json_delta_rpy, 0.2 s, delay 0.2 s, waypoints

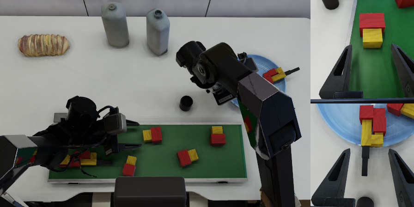R 353 -214 70, 25 -45 -86, -93 -36 -8, 52. L 210 41 68, 12 -86 -49, -99 -14 -1, 55. Camera 1 2 865, 35 -2 -94, 0 -100 2

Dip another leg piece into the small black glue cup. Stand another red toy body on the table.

{"right": {"position": {"x": 3.5, "y": -12.9, "z": -24.3}, "rotation": {"roll": -1.0, "pitch": 3.8, "yaw": -0.5}}, "left": {"position": {"x": -0.2, "y": -20.5, "z": -17.6}, "rotation": {"roll": 1.0, "pitch": 0.7, "yaw": -1.2}}}
